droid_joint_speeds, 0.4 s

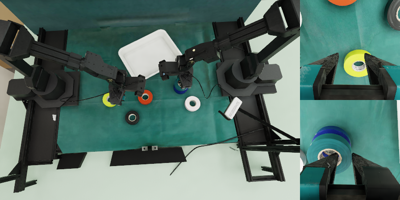R joints 0 1 39 0 50 -5, 1 -176 59, 0 1 -100, 100 8 0, 21. L joints -11 8 22 0 59 1, -64 114 79, -1 0 -100, -98 20 1, 42. Camera -315 -11 807, 28 -1 -96, -6 -100 -1

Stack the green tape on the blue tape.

[0.01, 0.07, 0.03, 0.00, -0.10, 0.01, 1.00, 0.00, 0.00, 0.00, 0.00, 0.00, 0.00, 0.37]
